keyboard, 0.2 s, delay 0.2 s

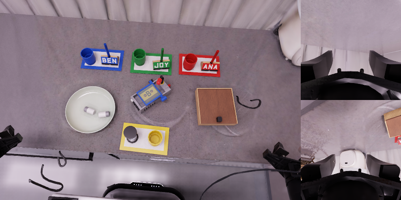R 407 570 51, 41 64 65, -85 1 53, 67. L -446 570 104, -32 64 70, -91 0 -42, 65. Camera 762, 1 94 35, 100 -1 0

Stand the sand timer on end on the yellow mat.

esc
